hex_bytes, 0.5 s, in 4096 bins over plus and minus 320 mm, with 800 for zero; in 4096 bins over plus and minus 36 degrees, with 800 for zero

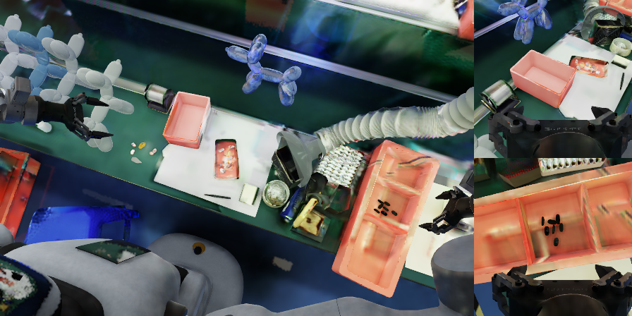R 543 817 124, -8 99 7, 63 0 77, 100. L -370 752 384, 71 68 19, 29 -4 -96, 102. Camera 966, 0 94 33, 100 0 0

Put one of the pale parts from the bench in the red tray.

80080080080080080000478F8D39BC5A845CB3F000
